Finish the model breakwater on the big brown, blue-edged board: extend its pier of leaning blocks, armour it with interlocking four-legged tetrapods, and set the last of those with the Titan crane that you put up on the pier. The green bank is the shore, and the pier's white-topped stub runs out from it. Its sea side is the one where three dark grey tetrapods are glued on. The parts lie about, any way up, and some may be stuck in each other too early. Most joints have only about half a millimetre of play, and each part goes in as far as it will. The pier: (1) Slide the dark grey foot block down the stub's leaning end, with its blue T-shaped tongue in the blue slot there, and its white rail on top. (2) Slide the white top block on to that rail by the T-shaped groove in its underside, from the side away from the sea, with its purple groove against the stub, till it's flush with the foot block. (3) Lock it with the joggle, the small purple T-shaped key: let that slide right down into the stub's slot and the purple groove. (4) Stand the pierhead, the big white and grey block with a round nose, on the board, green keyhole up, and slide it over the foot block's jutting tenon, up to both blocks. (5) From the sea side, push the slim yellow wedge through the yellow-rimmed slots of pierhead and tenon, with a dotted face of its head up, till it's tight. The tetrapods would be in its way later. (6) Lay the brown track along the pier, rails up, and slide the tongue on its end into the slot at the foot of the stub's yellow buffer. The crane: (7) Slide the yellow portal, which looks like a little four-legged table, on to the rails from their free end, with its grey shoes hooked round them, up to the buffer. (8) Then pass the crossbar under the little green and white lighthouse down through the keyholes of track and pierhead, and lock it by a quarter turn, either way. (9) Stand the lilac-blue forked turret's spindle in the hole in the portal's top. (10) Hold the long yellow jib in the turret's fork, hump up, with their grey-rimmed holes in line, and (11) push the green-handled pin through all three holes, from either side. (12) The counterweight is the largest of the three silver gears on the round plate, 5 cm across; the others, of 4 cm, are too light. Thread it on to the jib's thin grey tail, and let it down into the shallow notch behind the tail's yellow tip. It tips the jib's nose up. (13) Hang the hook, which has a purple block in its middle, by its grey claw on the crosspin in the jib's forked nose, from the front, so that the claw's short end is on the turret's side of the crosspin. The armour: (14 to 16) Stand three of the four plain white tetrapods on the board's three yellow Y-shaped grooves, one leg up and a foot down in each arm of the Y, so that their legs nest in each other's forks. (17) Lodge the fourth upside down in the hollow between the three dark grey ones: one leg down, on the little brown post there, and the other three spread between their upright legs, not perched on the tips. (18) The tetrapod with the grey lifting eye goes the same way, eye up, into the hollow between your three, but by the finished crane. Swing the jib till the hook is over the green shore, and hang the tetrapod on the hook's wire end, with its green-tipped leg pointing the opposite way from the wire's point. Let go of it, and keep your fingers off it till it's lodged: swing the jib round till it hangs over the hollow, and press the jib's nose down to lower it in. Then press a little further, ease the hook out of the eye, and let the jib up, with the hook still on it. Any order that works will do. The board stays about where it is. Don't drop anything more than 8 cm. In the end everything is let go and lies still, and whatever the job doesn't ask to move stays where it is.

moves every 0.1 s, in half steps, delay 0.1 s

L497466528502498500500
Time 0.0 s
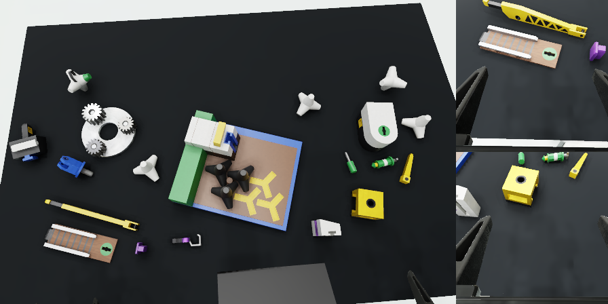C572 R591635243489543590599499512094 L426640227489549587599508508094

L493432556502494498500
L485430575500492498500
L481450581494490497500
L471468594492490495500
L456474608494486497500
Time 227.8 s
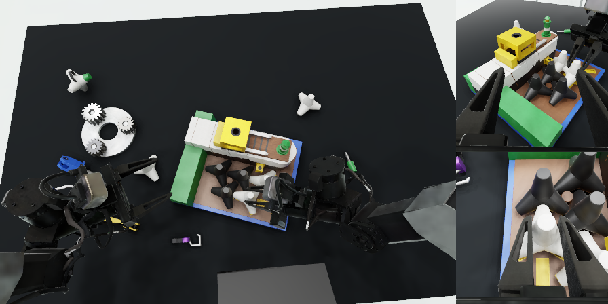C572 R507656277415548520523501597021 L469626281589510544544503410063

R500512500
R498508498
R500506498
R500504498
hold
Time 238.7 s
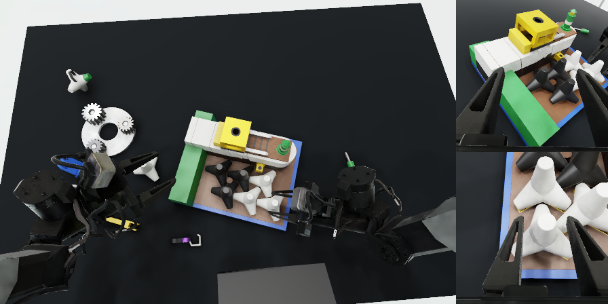C572 R521658274416549521524498597036 L468632289572531562569467436062

L496506518440450499494
R525484494 L486504497441448505492
R549470490 L477504486445444509495
R564442520503510514500 L472512481452442516493
R566420548504518524500 L469526485458442522495
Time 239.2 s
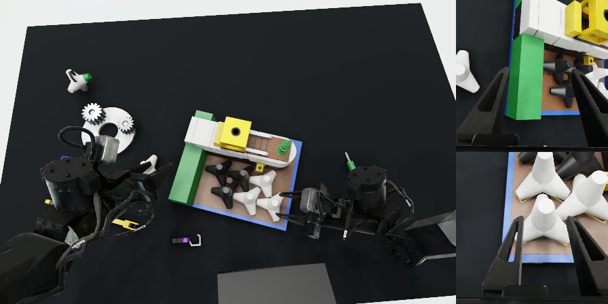C572 R528653273414547521525502597036 L462637289536566566589455497052

R571412563506522527500 L477546492465444527493
R571404561507520529500 L482562498471446534495
R574400553512518527500 L490562497480450538494
R574396543516514524500 L494554497490454543500
R568392530516508520500 L504536496498464540500
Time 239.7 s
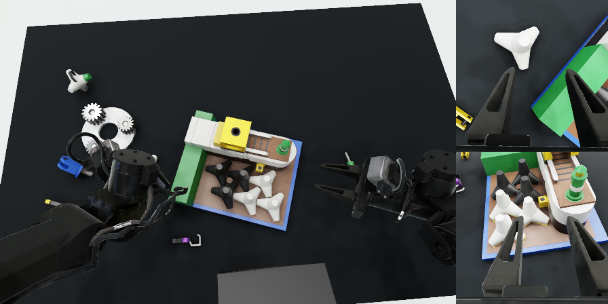C572 R545632286410524535538507592036 L453648288479580556584486552042

R562388524519504516500 L508524499505472539500
R549396516519500512500 L503524508506486527500
R537408509518498506500 L498532518503496516500
R526430502512496501500 L491528515501496508500
R518442500510496499500 L489522511
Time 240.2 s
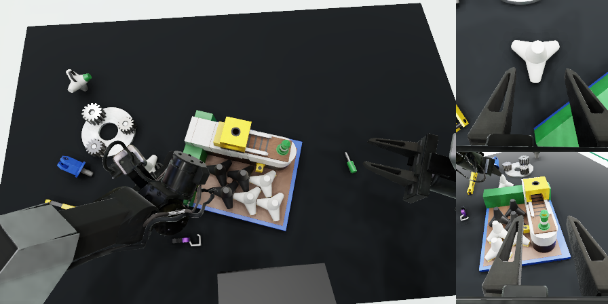C572 R557610290408511536537502593036 L453653290456571555577499563042

R512460497508498499500 L493512505
R508472497506498499500 L496506502
R502486498
R500494500
hold
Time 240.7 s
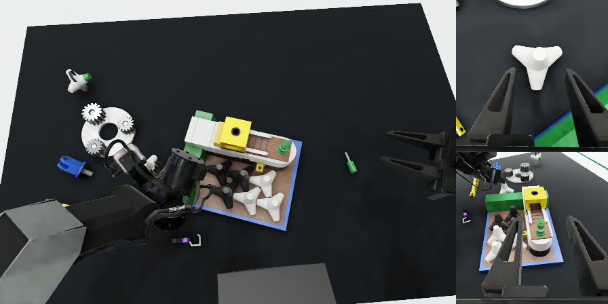C572 R558604289407511535536499593036 L452654291455570555577500564042

hold
hold
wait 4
L493514509
L484530521
L478534520
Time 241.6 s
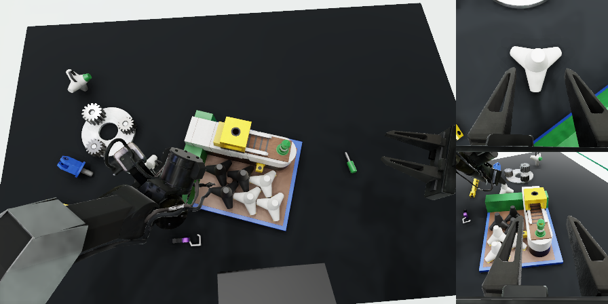C572 R558604289407511535535499593036 L451656293455571555577499563042

L480532516
L487522513
L489516511
L495508506
hold
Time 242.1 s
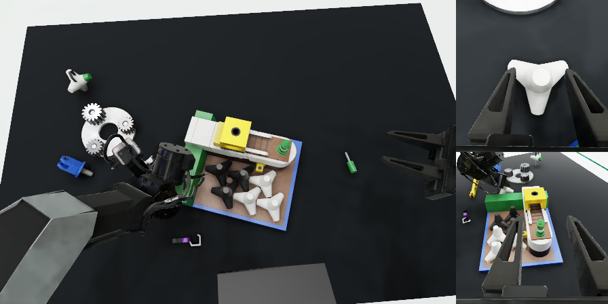C572 R558604289407511535535499593036 L448661296455571554577500564042

L500500500500500500460
L500500500500500500460
L500500500500500500474
L500500500500500500478
L500500500500500500478
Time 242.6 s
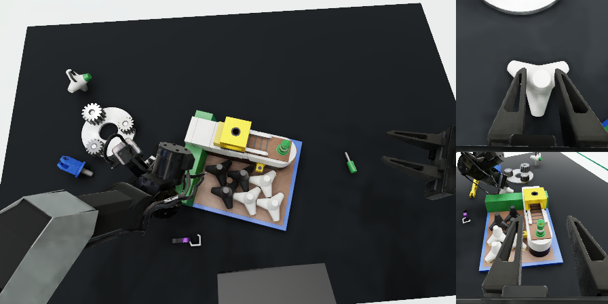C572 R558604289407511535535499594036 L448662296455571554577500564023

L500500500500500500478
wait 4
L502468500502500498490
L504438502
L543418496515498471490
L581406497529494446490
L604408483530496430490
L609414476529496424490
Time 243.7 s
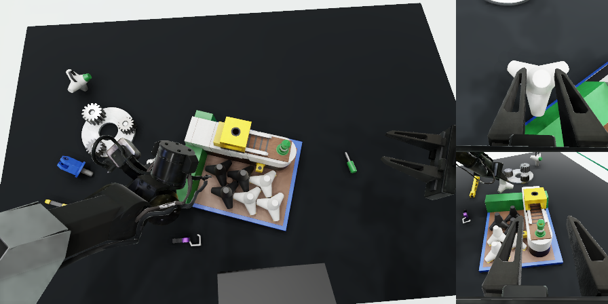C572 R558604289407511535535499594036 L461647294475575562571470564023

L611438476523496420490
L610466480518496415490
L600490485513500421490
L592506484511502427490
L566518486507502444490
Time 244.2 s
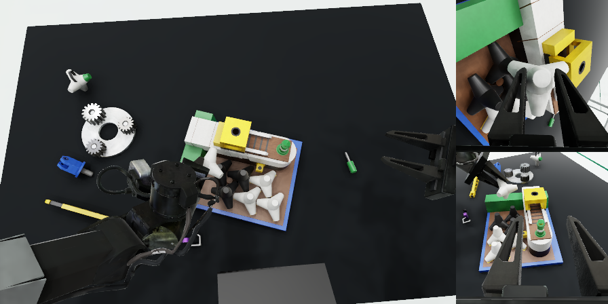C572 R558604289407511535535499594036 L489639290529561574524421556023

L548530484504504460490
L523542490502502480490
L507552495
L500544498
L500530498
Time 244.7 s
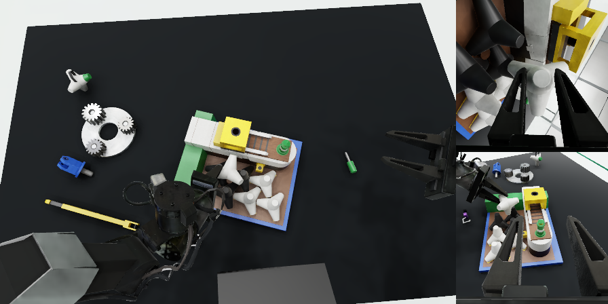C572 R558604289407511535535499594036 L494648288538556574514418555023

L500514500
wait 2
L502496502
L502496502
L502496502
L500496502
L500496500
L502494502
L502496502
L500504500
L500510500
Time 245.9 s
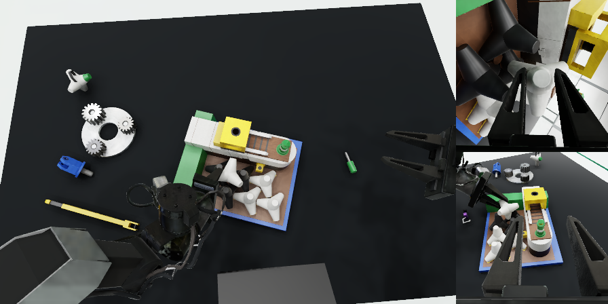C572 R558604289407511535535499594036 L494650288538556574514418555023

L500512500
L500516500
L502516500500498502490
L502514500
L502512498
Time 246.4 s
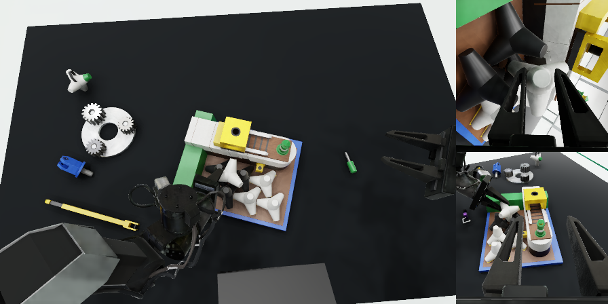C572 R558604289407511535535499594036 L494653288537556574514418555023

L500510500
L500506500
hold
hold
hold
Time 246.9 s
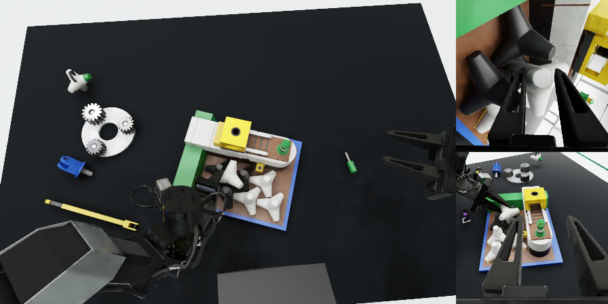C572 R558604289407511535535499594036 L494654288537556574514418555023

L500498502500500500515
L500498502500500498515
L500498500500500498512
hold
hold
hold
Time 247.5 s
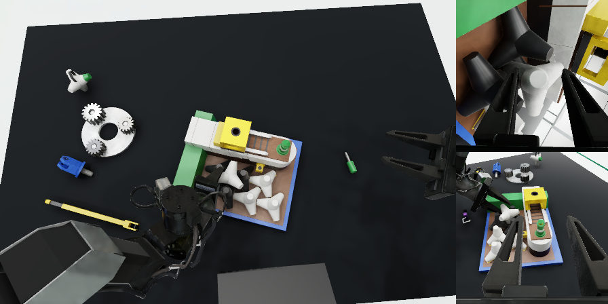C572 R558604289407511535535499594036 L494654287537556574514418555037

L486484477
L472466457500500502500
L433458484499502512500
L400460519498504524500
L372456537497500528500
L368448534500498526500
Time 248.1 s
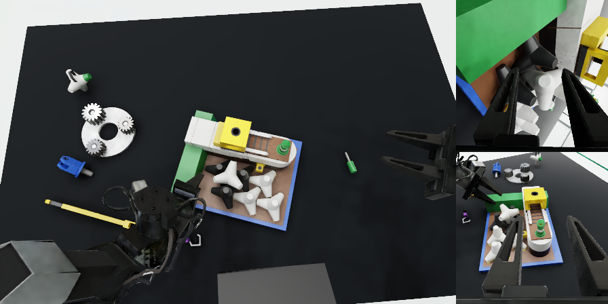C572 R558604289407511535535499594036 L477650285531565569529424558037

L366442520498498526500
L367440504496498526500
L366450498494498526500
L364464496492498525500
L367500506490498525500
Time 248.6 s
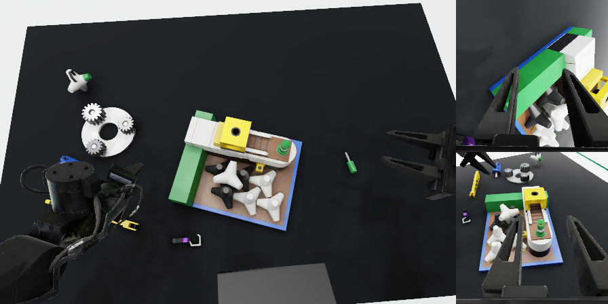C572 R558604289407511535535499594036 L445641286517576563548438562037

L368528516490496523500
L368548512486494519500
L369556504484494517500
L384546498487494513500
L396540493489494509500
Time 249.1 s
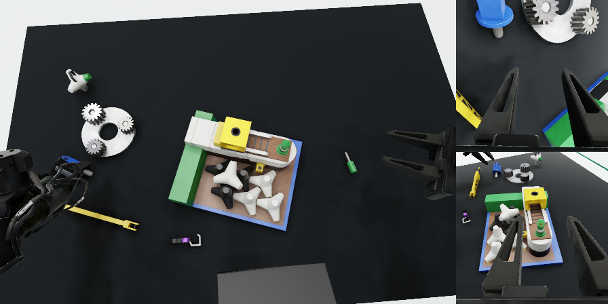C572 R558604289407511535535499594036 L415649288504582557557451566037

L432538502493496505500
L461542513496496504500
L486534517
L495526514
L499512508
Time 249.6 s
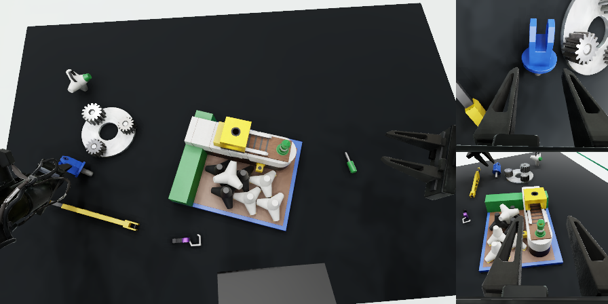C572 R558604289407511535535499594036 L405657289501584554557455569037

L502504504
hold
hold
hold
hold
hold
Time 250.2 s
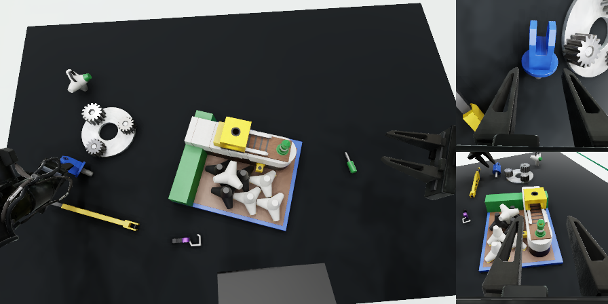C572 R558604289407511535535499594036 L405658291500584555557455569037

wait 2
L499518512
L500534524500498498500
L500542522
L500540518
L501528514
L501522510
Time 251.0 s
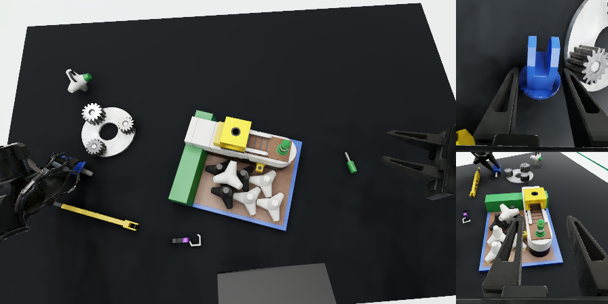C572 R558604289407511535535499594036 L405665295501584554556455569037

L500512504
L500506502
L500500502500500500463
L500498500500500500463
L500500500500500500478
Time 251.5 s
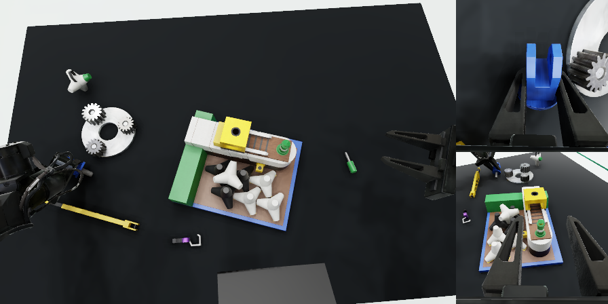C572 R558604289407511535535499594036 L405666296501584554556455569022

L500500500500500500479
L500500500500500500479
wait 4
L502470500
L504438502502504500490
L546428528514532505490
L584432554525556510490
L618446555527566508490
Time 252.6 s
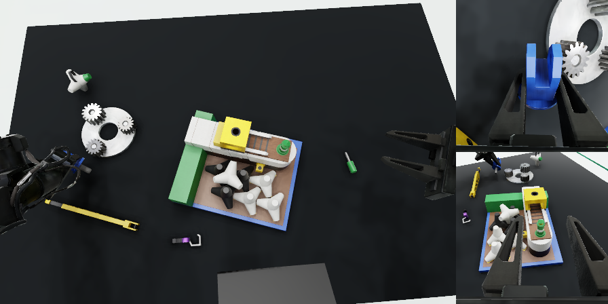C572 R558604289407511535535499594036 L413657300509581558570454554022

L624450549529568509490
L625446541533566509490
L625444535535564509490
L628442530537562509490
L628442526537560507490
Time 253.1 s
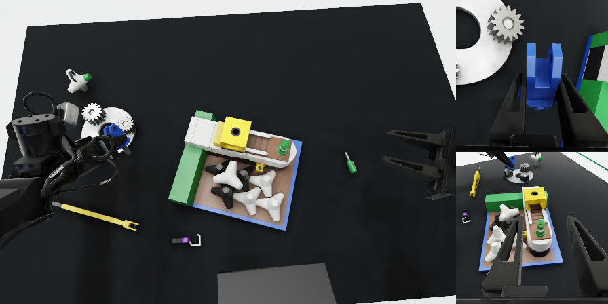C572 R558604289407511535535499594036 L447644310540565564590458486022

L631446522540558506490
L631452522540554504490
L631456514540550504490
L632458506540548504490
L631452496540546502490
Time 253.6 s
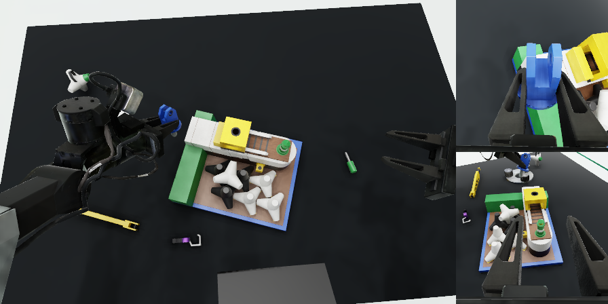C572 R558604289407511535535499594036 L475633313564547561576476440022

L629450492540542500490
L614452486536536497490
L600458483534532497490
L570482486524522498490
L547504490514514497490
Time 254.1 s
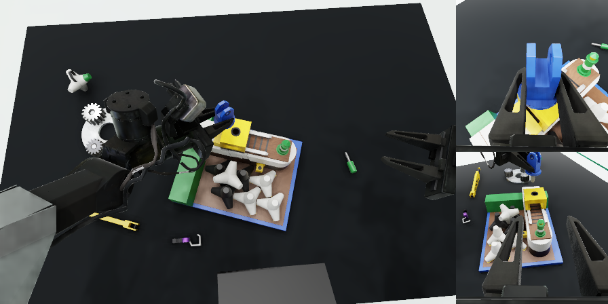C572 R558604289407511535535499594036 L501623310580530552554498416022

L521520494506506499490
L506524497
L502516496
L500504498
hold
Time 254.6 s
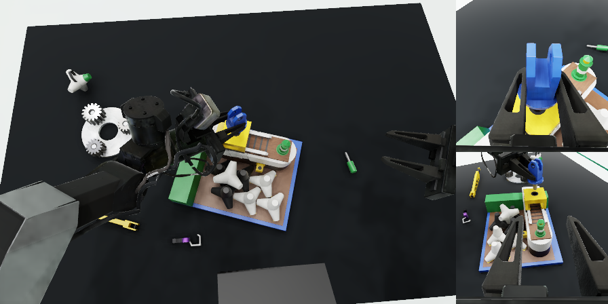C572 R558604289407511535535499594036 L504627310582528550553500415022

hold
hold
L498504500
L500510498502502498490
L500512498
L498512500
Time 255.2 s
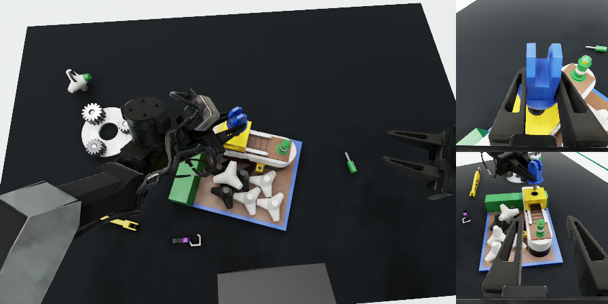C572 R558604289407511535535499594036 L504627309582527550552500414022

L498512500
L498506500
hold
hold
hold
